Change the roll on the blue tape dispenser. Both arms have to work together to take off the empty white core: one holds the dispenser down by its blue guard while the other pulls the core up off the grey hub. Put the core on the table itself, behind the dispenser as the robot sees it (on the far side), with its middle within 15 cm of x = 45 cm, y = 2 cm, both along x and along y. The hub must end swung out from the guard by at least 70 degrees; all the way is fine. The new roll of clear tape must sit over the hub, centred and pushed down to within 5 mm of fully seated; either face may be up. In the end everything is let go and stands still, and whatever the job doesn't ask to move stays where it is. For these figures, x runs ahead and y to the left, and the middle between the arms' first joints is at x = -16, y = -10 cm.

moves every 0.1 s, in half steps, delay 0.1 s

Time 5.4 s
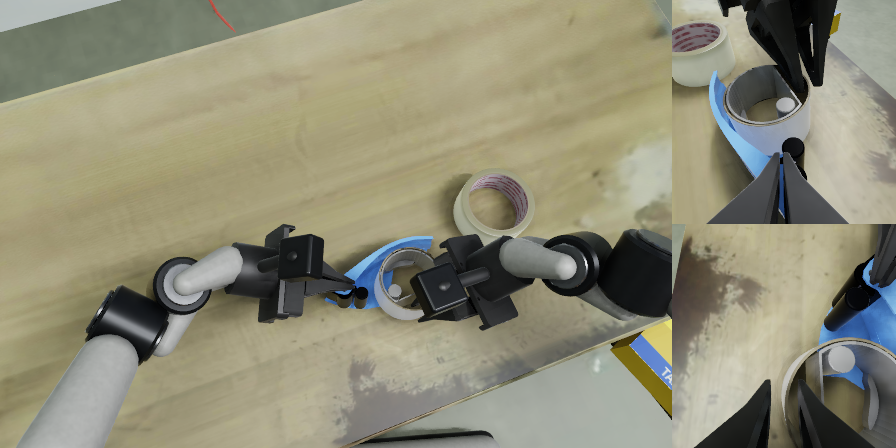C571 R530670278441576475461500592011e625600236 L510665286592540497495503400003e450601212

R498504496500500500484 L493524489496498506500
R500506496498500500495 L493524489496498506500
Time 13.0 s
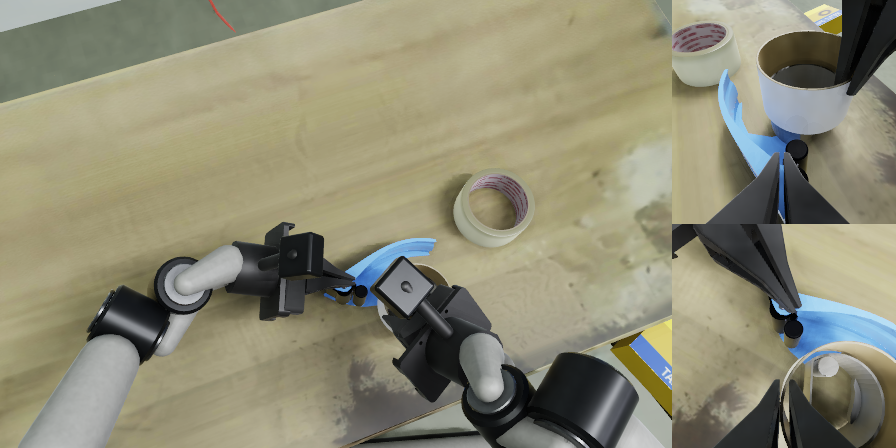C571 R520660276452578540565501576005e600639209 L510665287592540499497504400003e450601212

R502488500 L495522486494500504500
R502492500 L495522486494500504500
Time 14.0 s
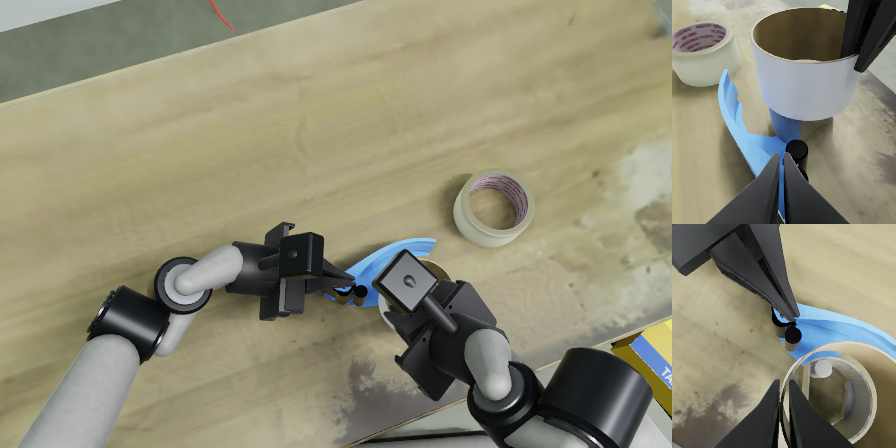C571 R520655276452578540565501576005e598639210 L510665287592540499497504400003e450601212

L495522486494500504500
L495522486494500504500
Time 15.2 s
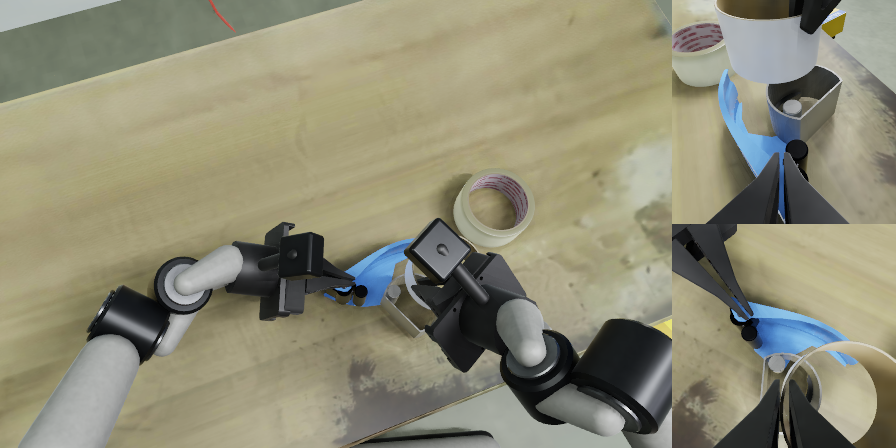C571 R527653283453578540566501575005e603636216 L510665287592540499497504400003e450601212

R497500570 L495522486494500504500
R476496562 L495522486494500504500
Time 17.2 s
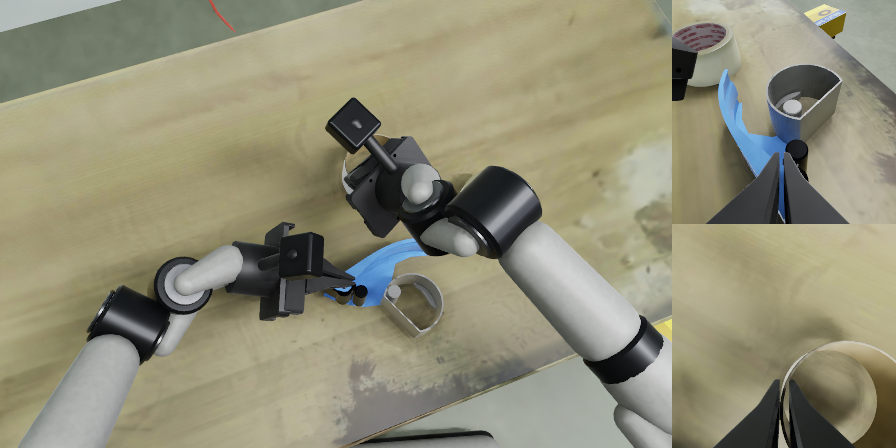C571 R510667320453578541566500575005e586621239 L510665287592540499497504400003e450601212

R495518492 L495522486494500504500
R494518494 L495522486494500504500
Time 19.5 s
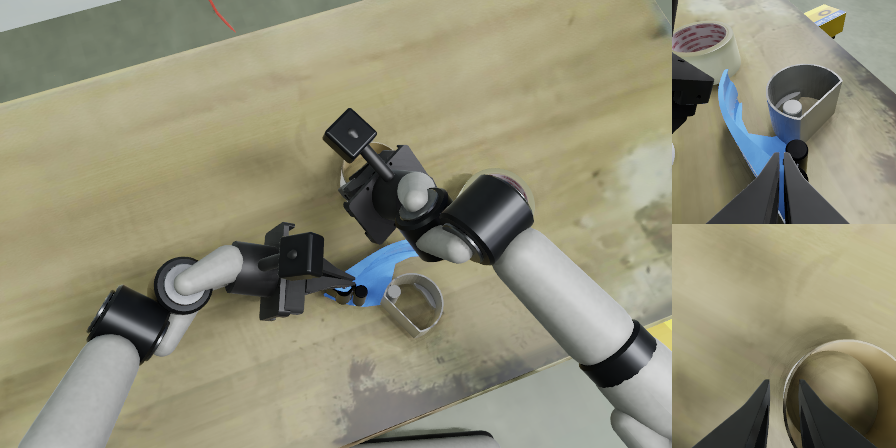C571 R509668318453579540565501576018e586621239 L510665287592540499497504400003e450601212

R518430505500500500510 L495522486494500504500
R546458497500496498506 L495522486494500504500
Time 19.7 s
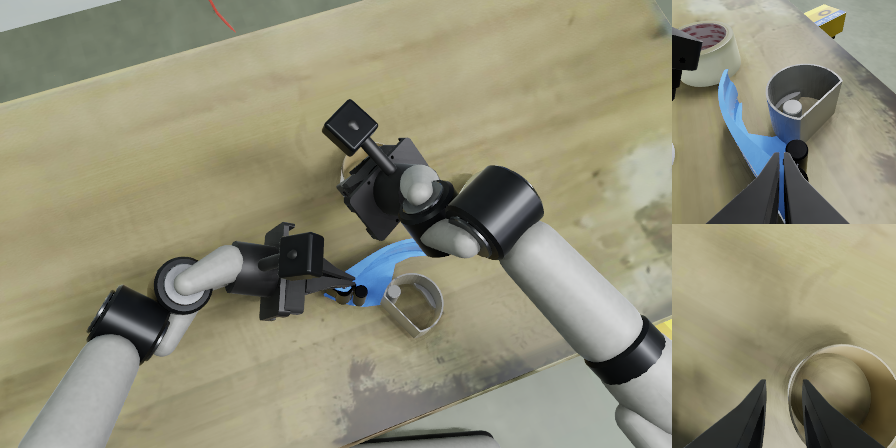C571 R510659318451578539564501577027e589620240 L510665287592540499497504400003e450601212

R567488487500492496500 L495522486494500504500
R573510485498494494500 L495522486494500504500
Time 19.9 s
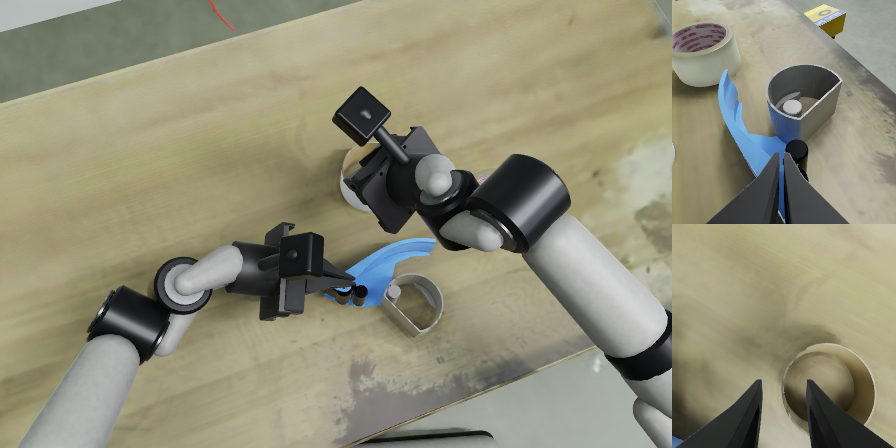C571 R516658317451578539562500579027e595620240 L510665287592540499497504400003e450601212

R571512483496494496500 L495522486494500504500
R572506479496492498500 L495522486494500504500
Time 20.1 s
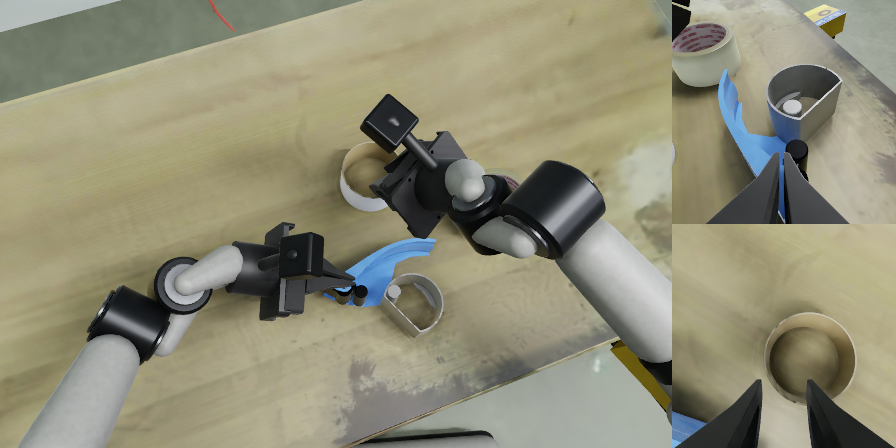C571 R521659315451579537560500580027e600619238 L510665287592540499497504400003e450601212

R571506481498494496500 L495522486494500504500
R573508485500494496500 L495522486494500504500
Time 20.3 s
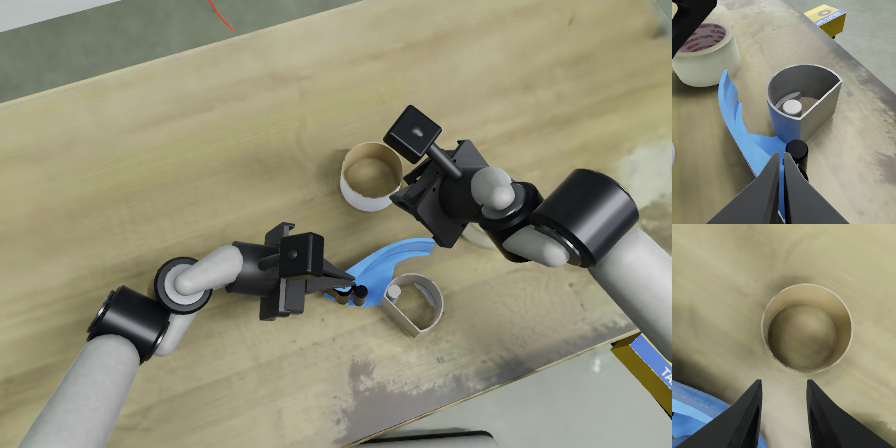C571 R528660313451580535558500582027e607618237 L510665287592540499497504400003e450601212

R569506483498492498500 L495522486494500504500
R569506483498494498500 L495522486494500504500
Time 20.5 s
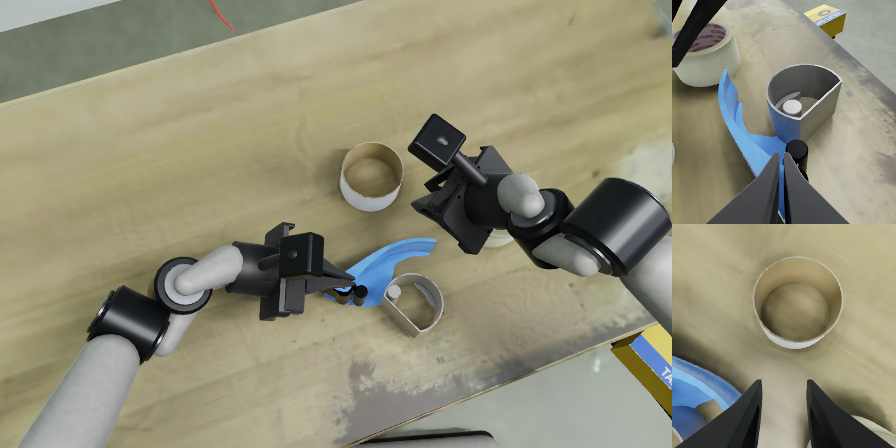C571 R536660310450580532554500584027e615616234 L510665287592540499497504400003e450601212

R547502491 L495522486494500504500
R535502492498496498500 L495522486494500504500
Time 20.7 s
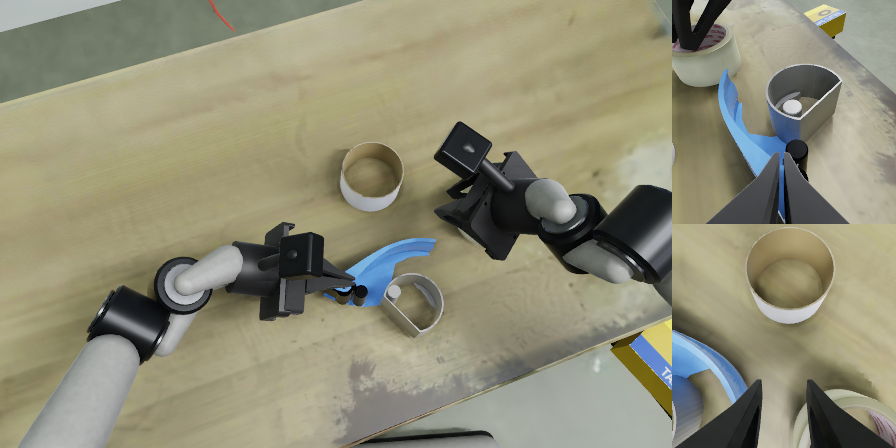C571 R540661309450581531553500585027e618615233 L510665287592540499497504400003e450601212

R531500490 L495522486494500504500
R535500492500498498500 L495522486494500504500
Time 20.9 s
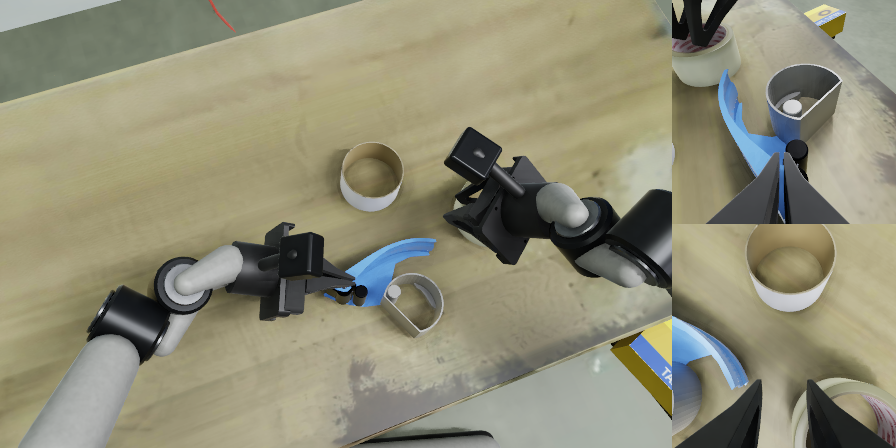C571 R542662308450581530552501585027e620614232 L510665287592540499497504400003e450601212

R528496496502498500500 L495522486494500504500
R522500496 L495522486494500504500
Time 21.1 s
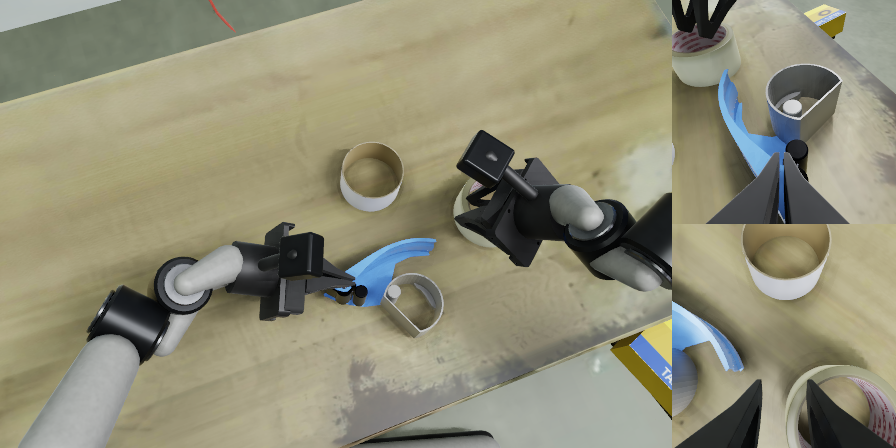C571 R545661308450581530551500586027e623613231 L510665287592540499497504400003e450601212

R518500497498498500500 L495522486494500504500
R514498497 L495522486494500504500
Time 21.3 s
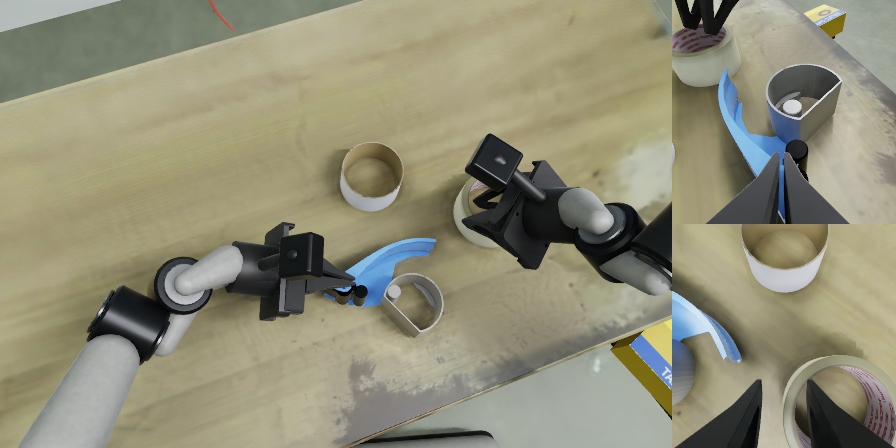C571 R547662307450581529550501586027e625612230 L510665287592540499497504400003e450601212

R514496499 L495522486494500504500
R514496501 L495522486494500504500
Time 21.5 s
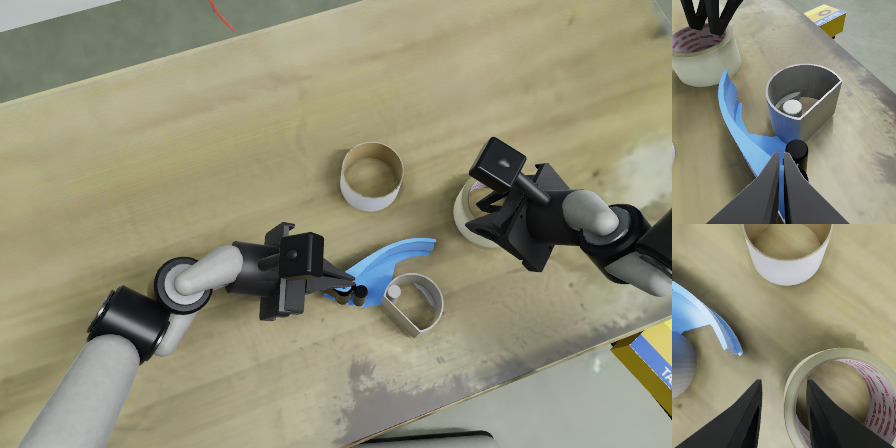C571 R548662306450582529550500587027e625612230 L510665287592540499497504400003e450601212

R512494501502498500500 L495522486494500504500
R512498497 L495522486494500504500
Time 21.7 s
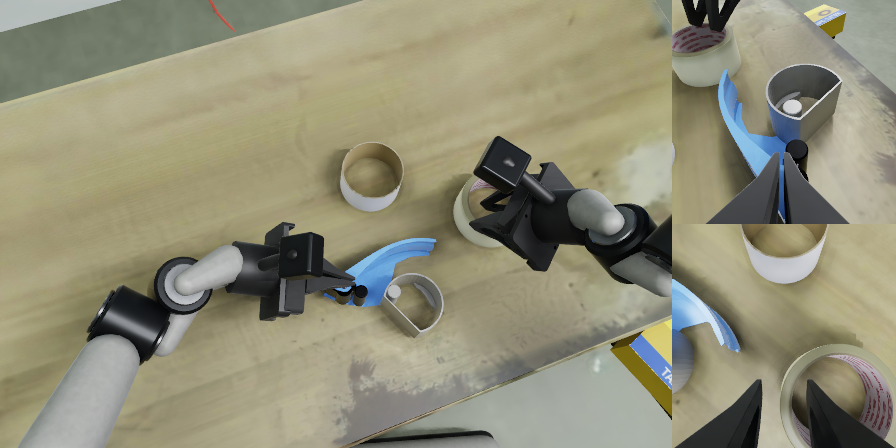C571 R548662307450581529550500587027e626611230 L510665287592540499497504400003e450601212

R510498499 L495522486494500504500
R506498500 L495522486494500504500
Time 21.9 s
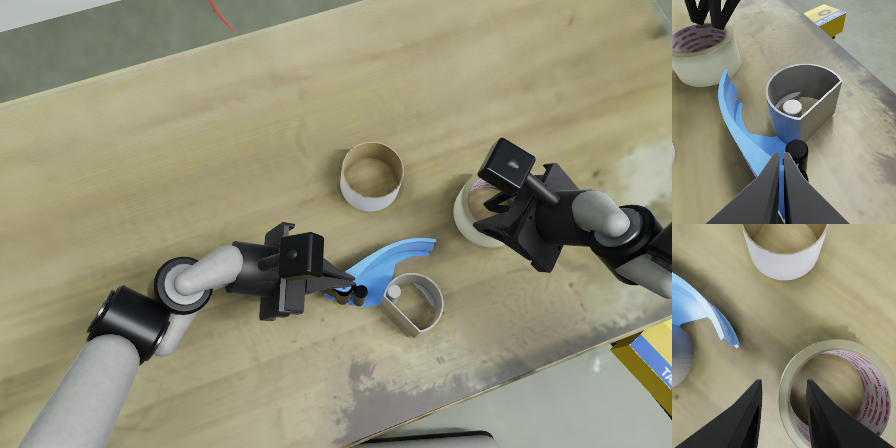C571 R549662306450582529549500587027e627611229 L510665287592540499497504400003e450601212

R502496502 L495522486494500504500
R502496502 L495522486494500504500
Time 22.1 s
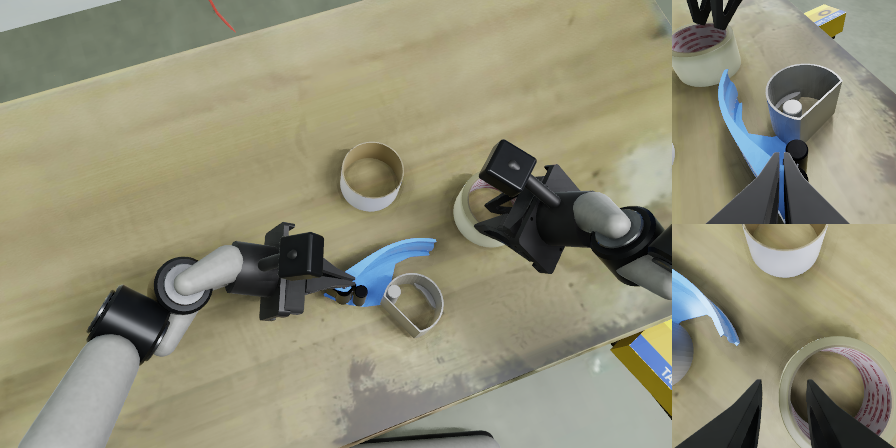C571 R550662306450581529549500587027e627611229 L510665287592540499497504400003e450601212

R502494502 L495522486494500504500
R502496502 L495522486494500504500
L495522486494500504500
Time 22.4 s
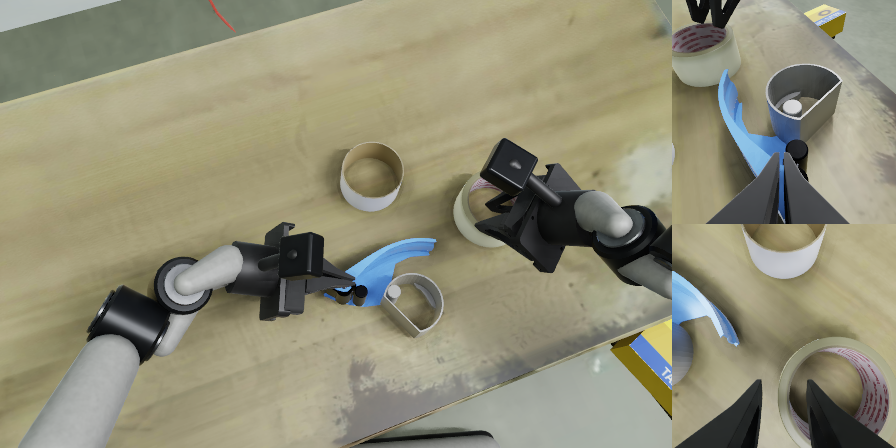C571 R550661306449581529549500587027e627611229 L510665287592540499497504400003e450601212

L495522486494500504500
L495522486494500504500
R502516500500496500500 L495522486494500504500
R502528500500494500500 L495522486494500504500
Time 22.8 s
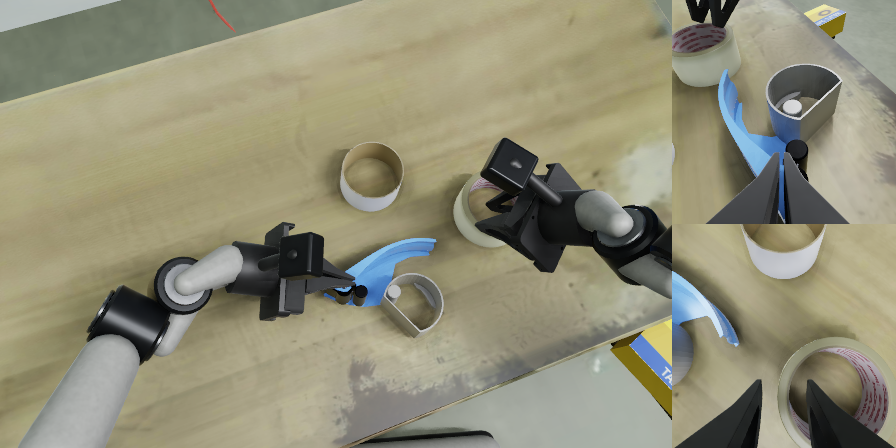C571 R549661306448580528548500588027e627611229 L510665287592540499497504400003e450601212

R504530498 L495522486494500504500
R502526498 L495522486494500504500
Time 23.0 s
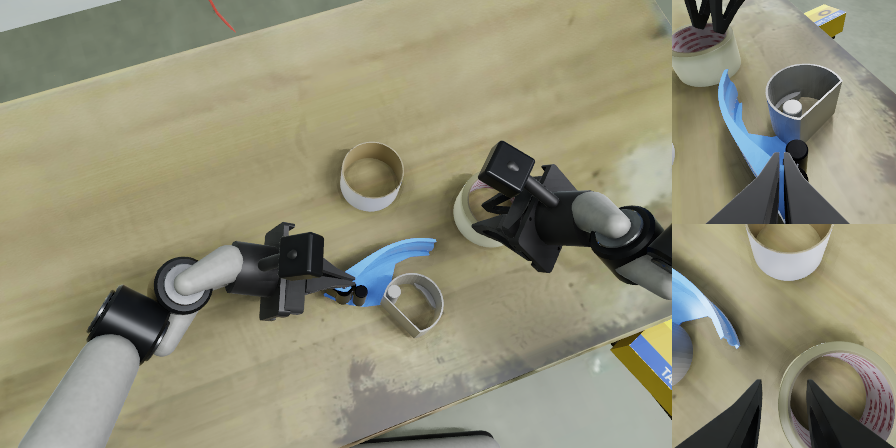C571 R549664307448581528547500588027e627611229 L510665287592540499497504400003e450601212

R498524498 L495522486494500506500
R498524496498498500500 L495522486494500504500
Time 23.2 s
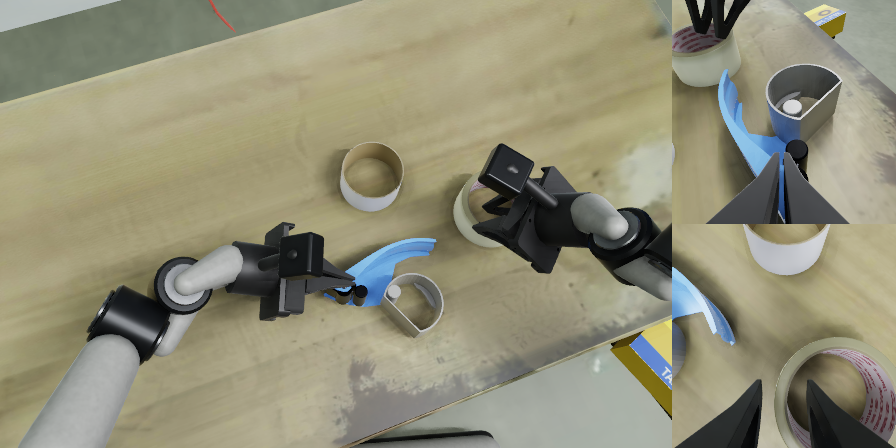C571 R550666307448581528547500588027e627611229 L510665287592540499497504400003e450601212

R496516496 L495522486494500504500
R496510498 L495522486494500504500
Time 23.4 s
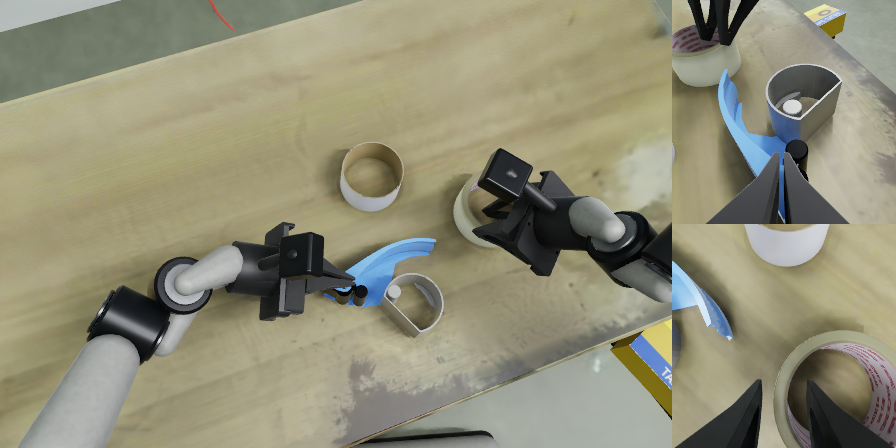C571 R550668306448581527547500588027e627611228 L510665287592540499497504400003e450601212

R494512498 L495522486494500504500
R494516496 L495522486494500504500
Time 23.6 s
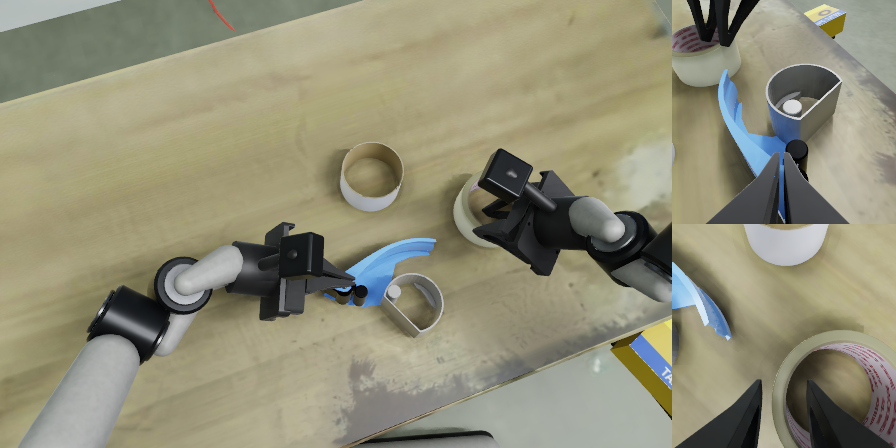C571 R550668307448581527547500588027e627612228 L510665287592540499497504400003e450601212

R494516496 L495522486494500504500
R494514498 L495522486496500504500
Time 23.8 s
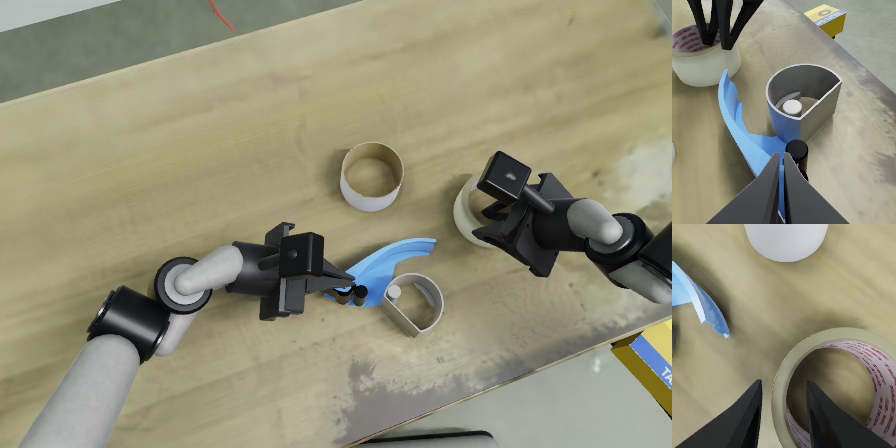C571 R551670306448581527547500588027e627612228 L510665287592540499497504400003e450601212

R494512498 L495522486496500504500
R492508495500498500473 L495522486494500504500
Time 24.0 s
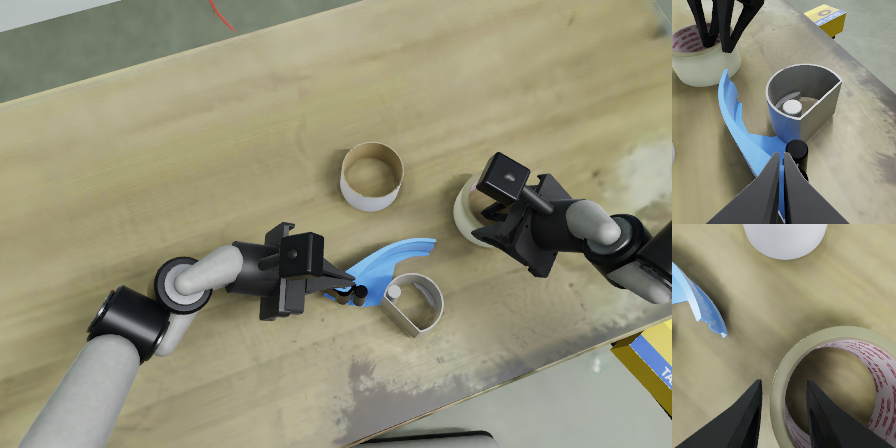C571 R551670307448581527547500588020e627612228 L510665287592540499497504400003e450601212

R492506495500498500473 L495522486494500504500
R494504498500498500487 L495522486494500506500
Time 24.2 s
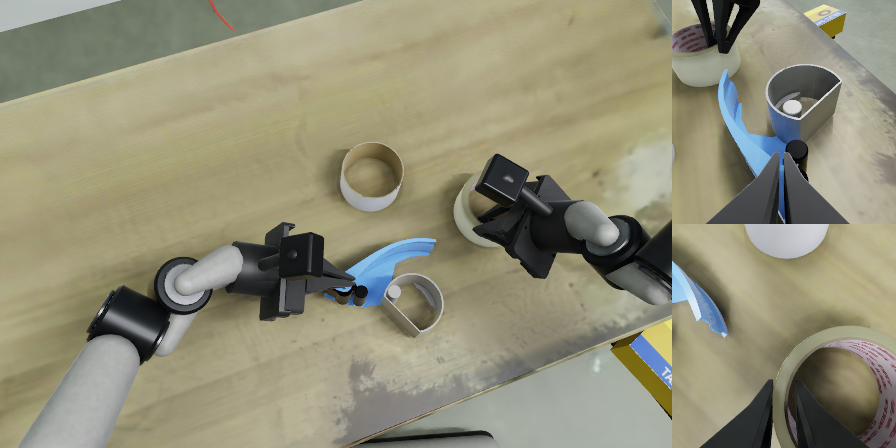C571 R550670306448581527546500589012e627612228 L510665287592540499497504400003e450601212

R494504498500500500489 L495522486494500506500
R494504498500500500489 L495522486494500504500
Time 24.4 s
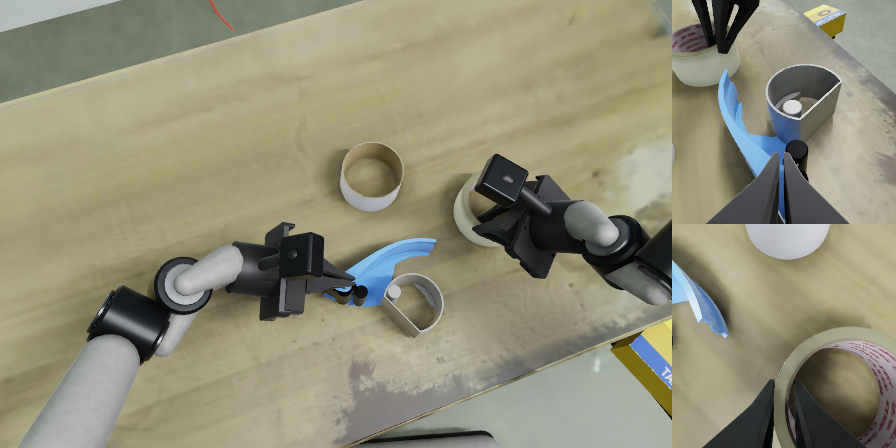C571 R550670306448581527546500589012e627612228 L510665287592540498497504400003e450601212

R496504498500500500489 L495522486496500504500
R498504496 L495522486496500504500
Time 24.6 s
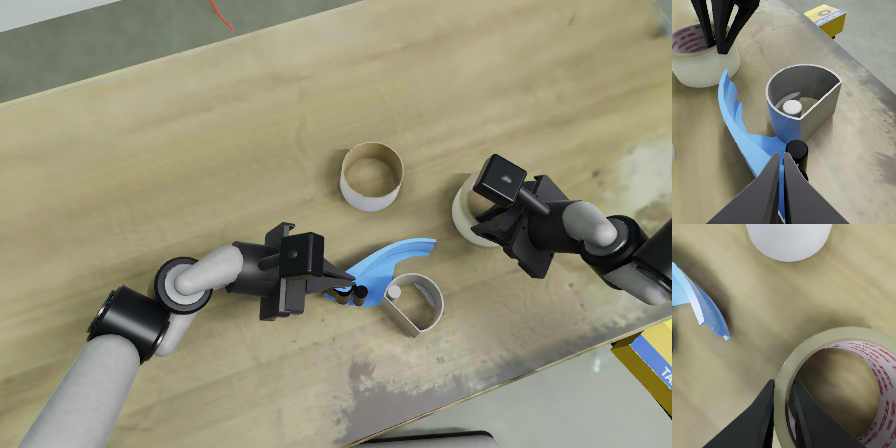C571 R550670306448581527546500589012e626613228 L510665287592540498497504400003e450601212

R500504498 L495522486494500504500
R498504496 L495522486494500506500
R500504496 L495522486494500504500
R500504496 L495522486494500504500
R500504496 L495522486496500504500
R500504496 L495522486496500504500
R500504496 L495522486494500504500
R500470498 L493522485494500506500
R500438498 L493522485494500506500
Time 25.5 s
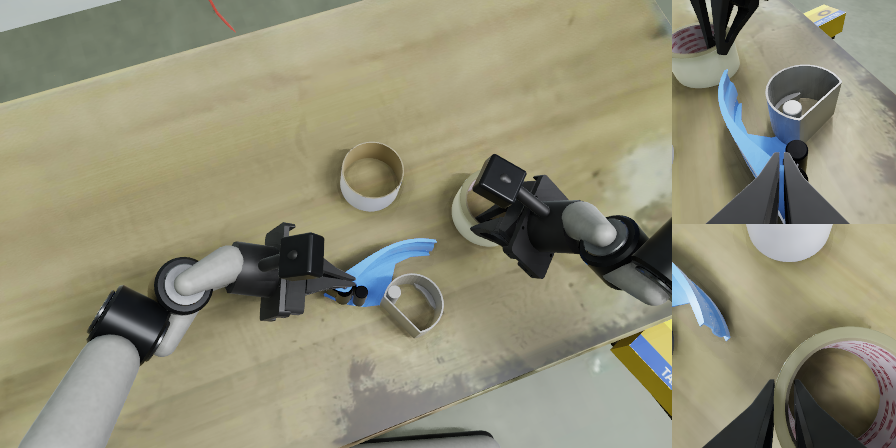C571 R549669304448581525546502589012e627612228 L510665287592540498497504400003e450601212

R491406491 L495522486494500504500
R486384495508500499490 L495522486494500504500
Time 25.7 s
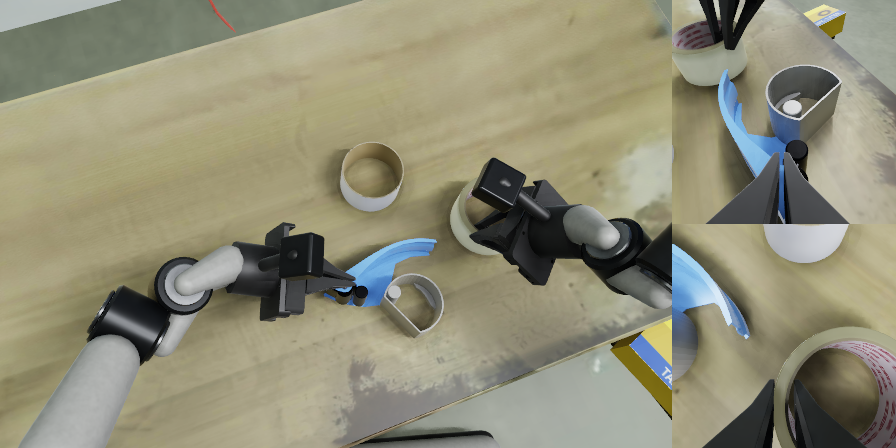C571 R548664303448582524546503589012e628611229 L510665287592540498497504400003e450601212

R471416480510500495490 L495522486494500504500
R462458465509502493490 L493522485494500506500
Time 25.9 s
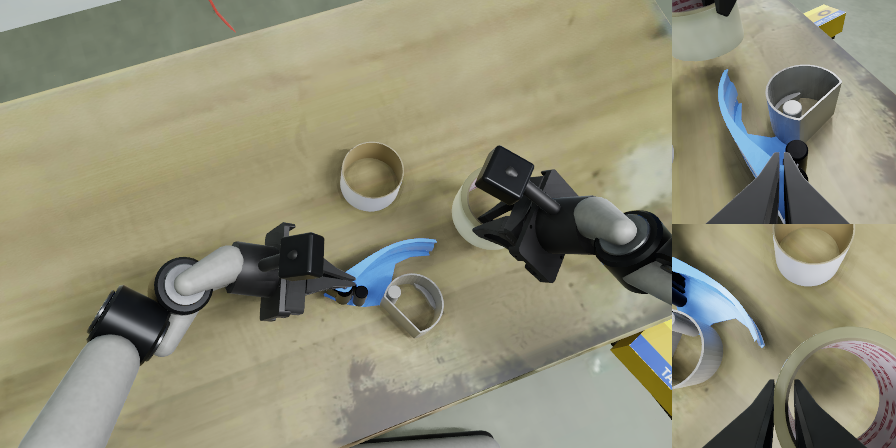C571 R545654300450582528546498589012e627610230 L510665287592540498497504400003e450601212

R453480453506500494490 L495522486496500504500
R448482446506498498490 L495522486496500504500
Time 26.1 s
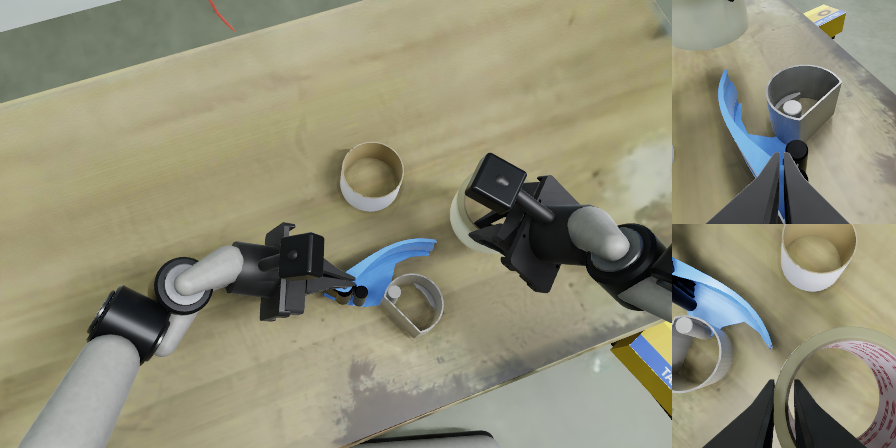C571 R541653295452583528546497589012e626612229 L510665287592540498497504400003e450601212

R451482453508500499490 L495522486494500506500
R451484453508500497490 L495522486494500506500
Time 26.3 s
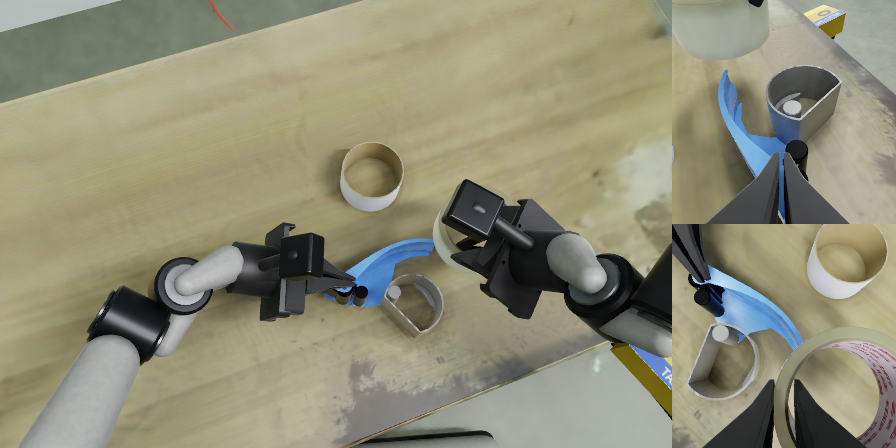C571 R535653288453583530546494589012e622617228 L510665287592540498497504400003e450601212

R470486476506500498490e485502509 L493522485494500506500
R469484478506500498490e485500509 L495522486494500504500
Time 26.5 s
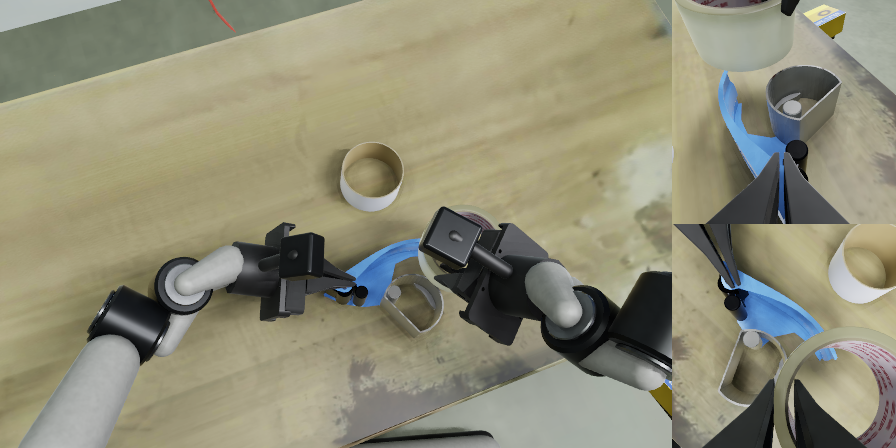C571 R531653284452583529545495589012e620618228 L510665287592540498497504400003e450601212

R468480474510502495490 L493522485494500504500
R457484457508500497490 L495522486496500504500
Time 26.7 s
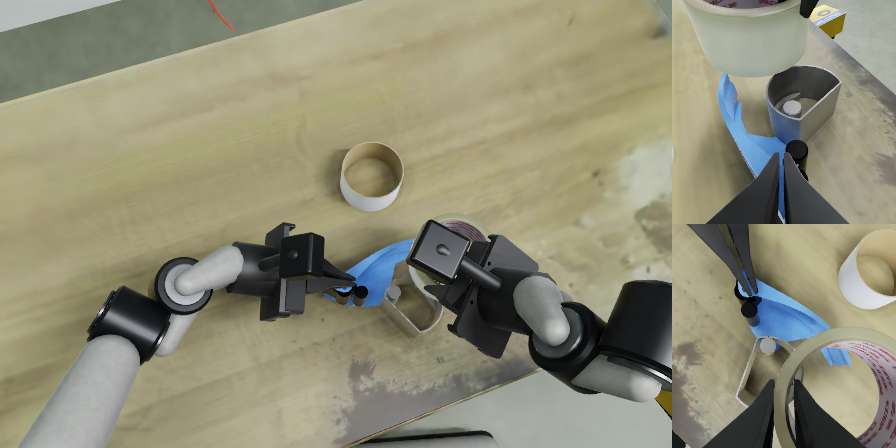C571 R529652282456584532546490589012e617620228 L510665287592540498497504400003e450601212

R468486474 L495522488496500504500
R479488485506502498490 L493522485496500504500
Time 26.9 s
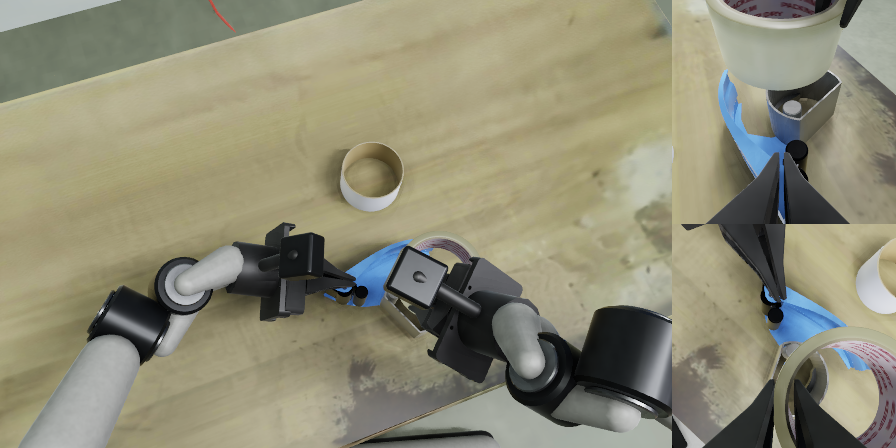C571 R525652276454583531544491589012e614623227 L510665287592540498497504400003e450601212

R481488485506504496490 L495522486494500506500
R470486474504500500490 L495522488494500506500
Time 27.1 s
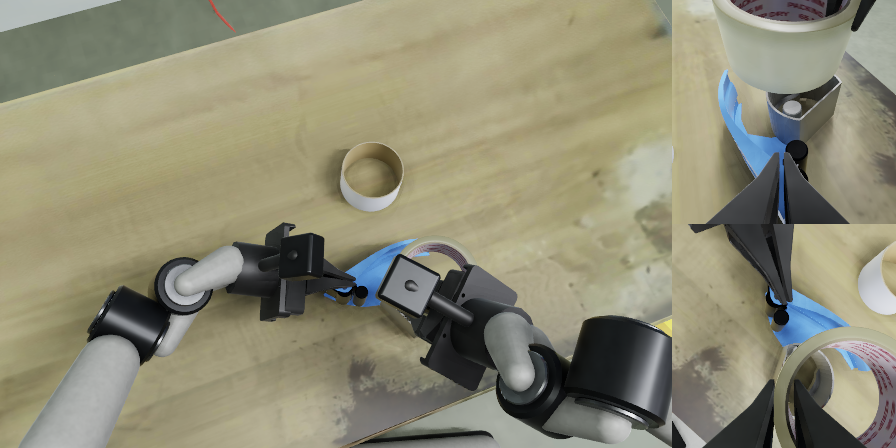C571 R522652274456584533545488588012e610626226 L510665287592540498497504400003e450601212

R481488487 L493522485494500506500
R490496497 L493522485496500504500
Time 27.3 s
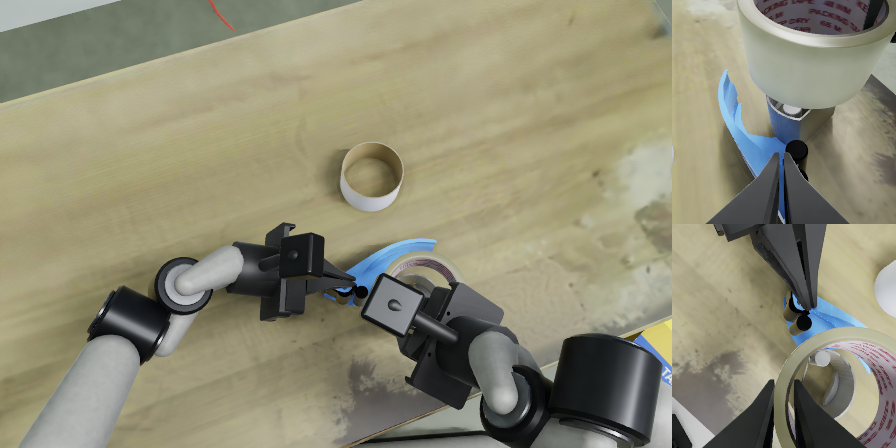C571 R521652272456584533545488589012e608627225 L510665287592540498497504400003e450601212

R494502500 L493522485494500504500
R496506500 L493522485494500506500
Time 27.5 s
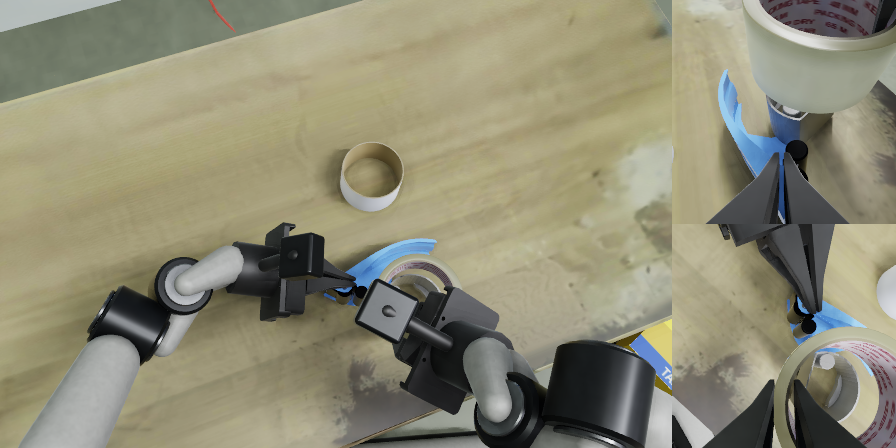C571 R520653271456583533545488589012e608628224 L510665287592540498497504400003e450601212

R498502504504502500490 L495522488494500506500
R501502510e495508492 L493522487494500506500
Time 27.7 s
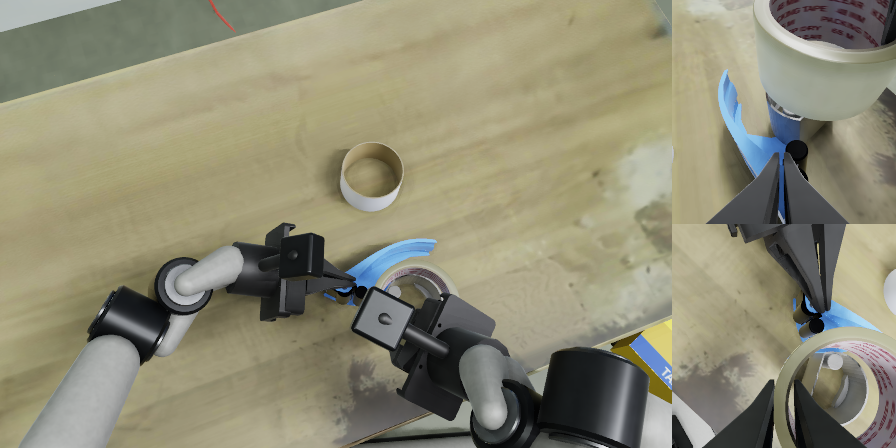C571 R520654271457583535545487588012e607629224 L510665287592540498497504400003e450601212

R501502510e495508492 L493522485496500504500
R498504502 L493522485496500506500
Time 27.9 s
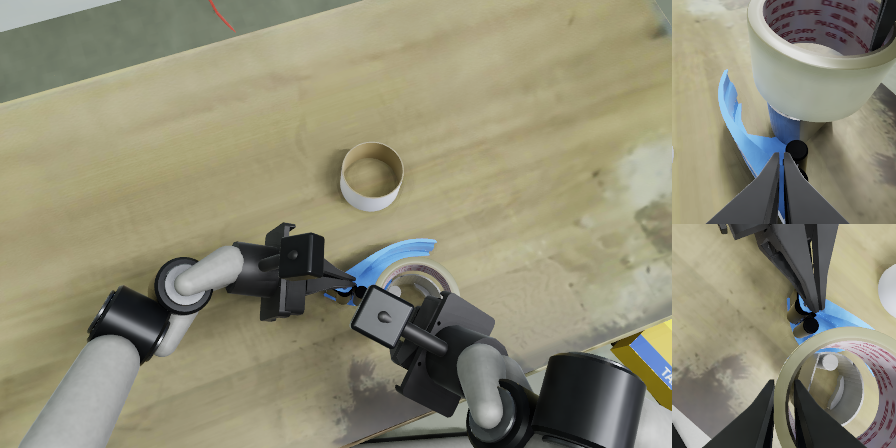C571 R520655271457583535546486588012e607629223 L510665287592540498497504400003e450601212

R498500502 L493522487494500506500
R502502506 L495522486494500506500
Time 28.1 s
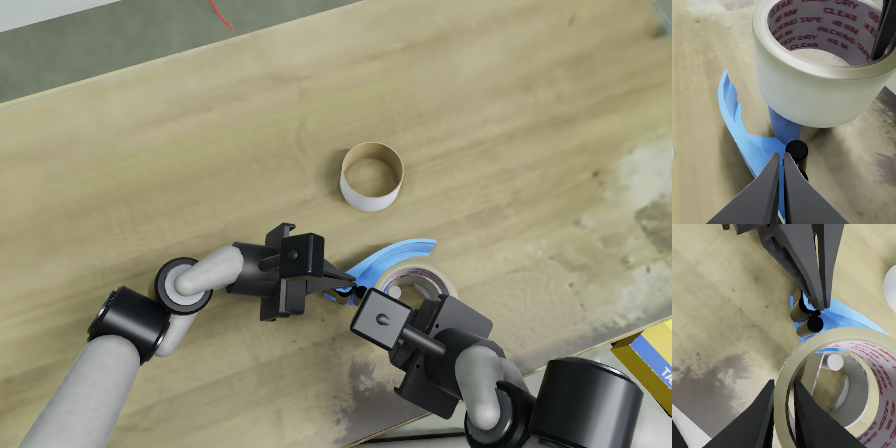C571 R520655271457583535545486588012e607629222 L510665287592540498497504400003e450601212

R501500508 L493522485494500506500
R502496506 L493522485494500504500
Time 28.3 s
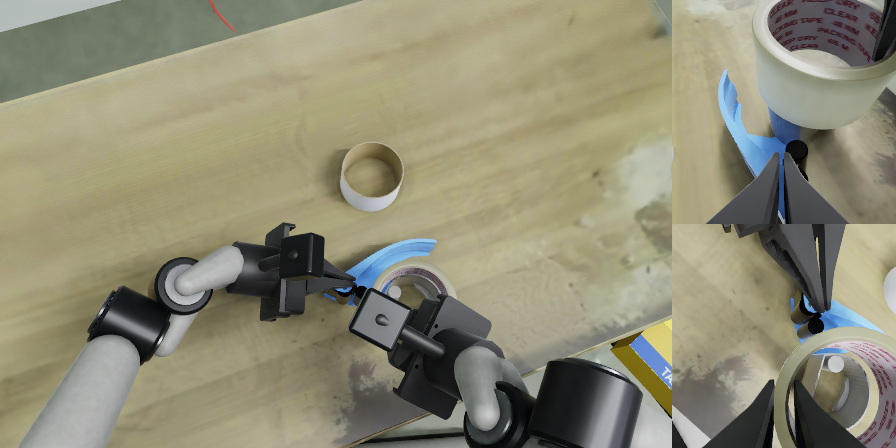C571 R519655271456583535545486588012e607630222 L510665287592540498497504400003e450601212

R504496506 L495522486496500504500
R504496506 L493522487496500504500
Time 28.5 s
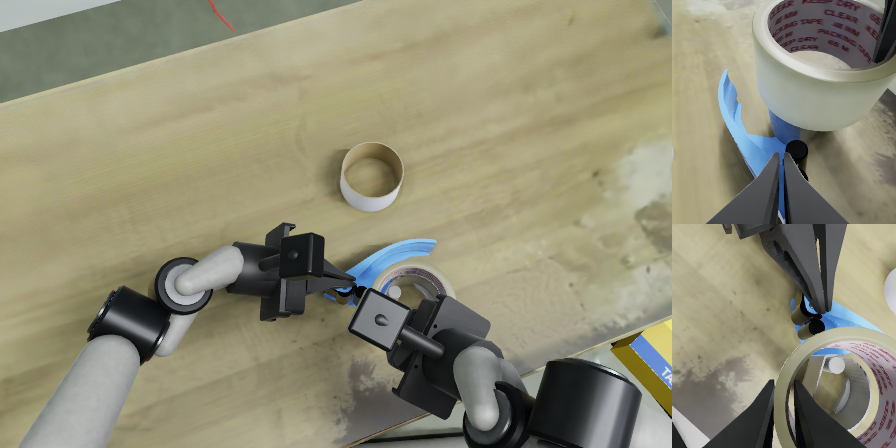C571 R519655271456583535545486588012e607630222 L510665287592540498497504400003e450601212

R504496506 L493522485494500504500
R504496506 L493522487494500506500
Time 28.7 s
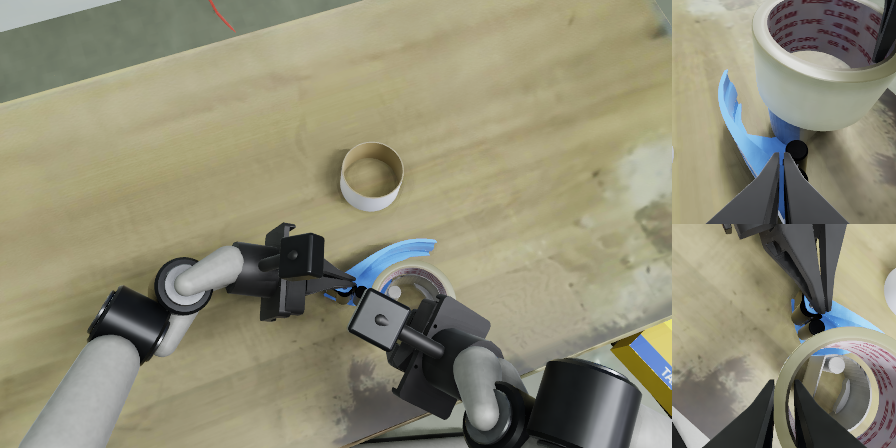C571 R519655271457583535545486588012e607629222 L510665287592540498497504400003e450601212

R504496506 L493522487494500506500
R502498504 L493522485494500506500
L493522487494500506500
L493522487494500506500
L493522485494500506500
R502502504 L493522485494500506500
R502506504498500498490 L493522487494500506500
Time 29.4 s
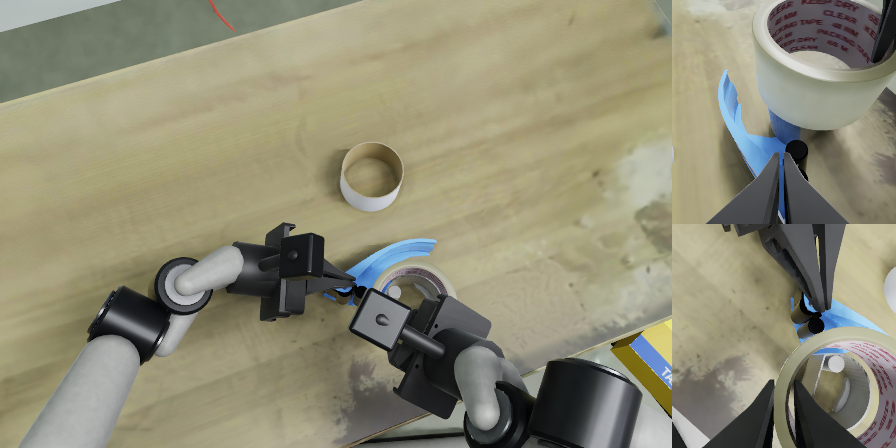C571 R519656271457583535545487588012e607629222 L510665287592540498497504400003e450601212

R502508502 L493522487494500506500
R500508502 L495522486494500504500
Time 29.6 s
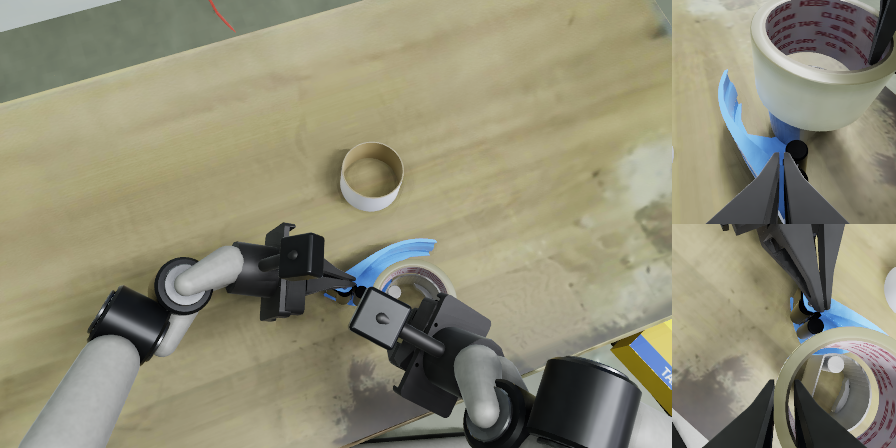C571 R520657272457583535546487588012e607629222 L510665287592540498497504400003e450601212

R500508498 L493522485494500506500
R498510498 L493522487496500506500
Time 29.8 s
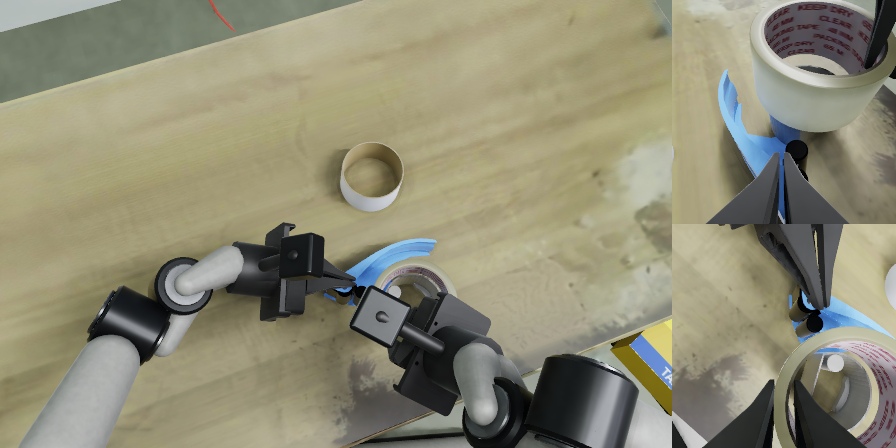C571 R520657272457583535546486588012e608629222 L510665287592540498497504400003e450601212

R500510498 L493522487496500504500
R500510496 L495522486494500504500
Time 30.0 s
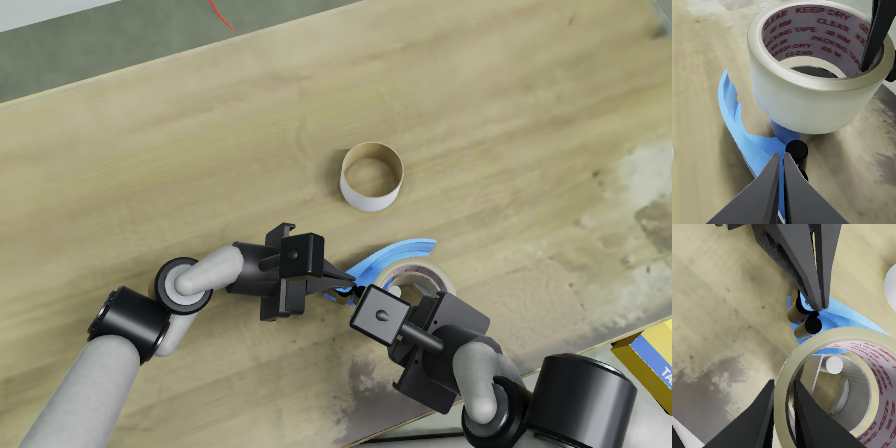C571 R520658272457583535546486588012e608629222 L510665287592540498497504400003e450601212

R500508498 L495522486494500506500
R502508500 L493522487494500506500
